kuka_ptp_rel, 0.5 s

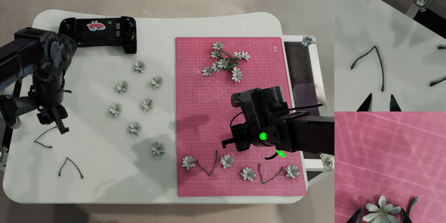R joints 13 102 40 -6 -1 0, 319 -216 16, 33 9 -94, 26 -96 0, 36. L joints -12 123 87 -66 -15 -132, 349 263 58, -16 30 -94, 88 47 -1, 17. Camera 0 -4 845, 42 -2 -91, -2 -100 1

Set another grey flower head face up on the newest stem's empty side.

R: PTP_REL {A1 14.56, A2 -4.71, A3 8.53, A4 -14.18, A5 1.49, A6 2.02}
R: GRIP(43.2)
L: GRIP(18.1)
